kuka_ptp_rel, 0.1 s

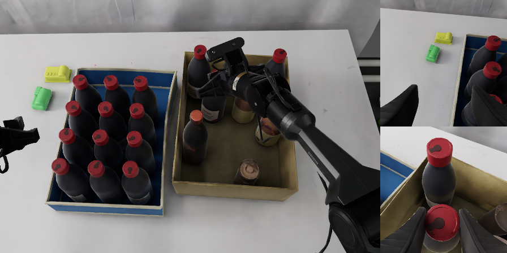R joints 25 106 -82 2 26 -1, 471 -83 204, 67 30 -68, 41 -91 0, 31. L joints 12 59 -56 -5 44 5, 295 335 302, 76 10 -65, 12 -99 0, 54. Camera -3 0 865, 46 -2 -89, -2 -100 1

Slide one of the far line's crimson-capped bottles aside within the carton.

R: PTP_REL {A1 -0.02, A2 -0.01, A3 0.06, A4 0.03, A5 -0.08, A6 -0.04}
R: GRIP(0.0)
L: GRIP(54.5)
